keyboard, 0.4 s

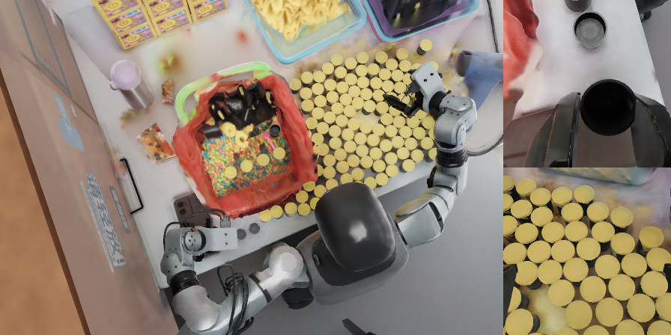R 346 1155 358, -56 62 55, 74 8 67, 82. L -80 1227 -1, 42 91 2, 5 0 -100, 26. Camera 1325, 0 99 14, 100 0 0

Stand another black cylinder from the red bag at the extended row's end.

L> d7 f22 s2 q8 x6
